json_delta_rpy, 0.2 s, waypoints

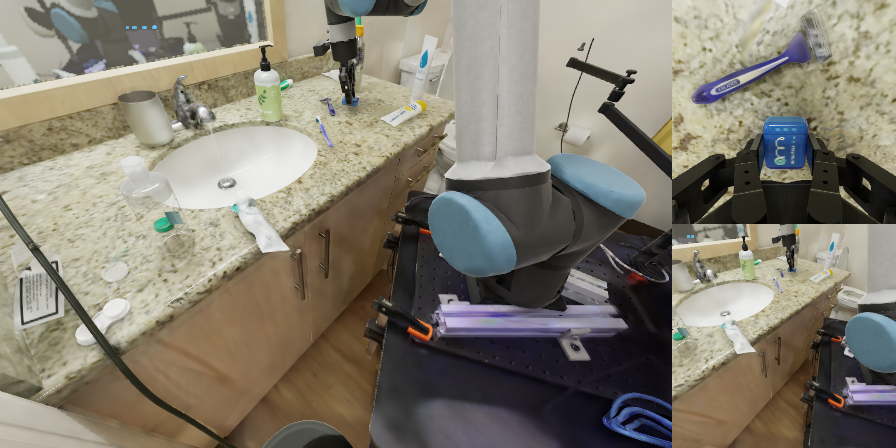R 385 -538 35, -21 2 -98, -5 -100 -1, 37. Camera 302 347 358, 8 -70 -71, -99 -16 4

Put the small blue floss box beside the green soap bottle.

{"arm": {"position": {"x": 9.6, "y": 2.4, "z": 25.2}, "rotation": {"roll": -0.3, "pitch": -0.1, "yaw": -11.2}, "grip": 0.00}}
